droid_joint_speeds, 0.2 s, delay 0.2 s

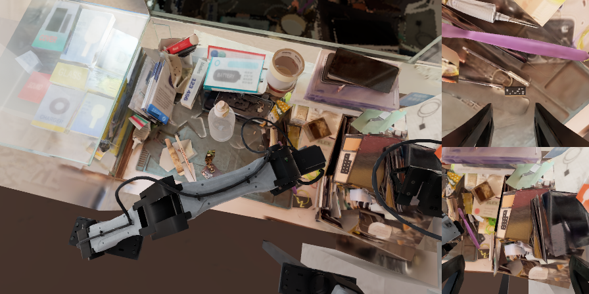R joints -12 76 99 -83 -5 -12, 277 -354 333, 50 -2 -87, 2 -100 3, 98. L joints -58 144 130 -67 -1 -7, 277 -134 52, 10 -12 -99, -78 -62 0, 40. Camera 151 0 776, 24 5 -97, 20 -98 0

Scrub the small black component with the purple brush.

[0.00, 0.00, 0.00, 0.00, 0.00, 0.00, 0.00, -0.01, 0.04, -0.15, 0.16, -0.01, -0.09, 0.59]
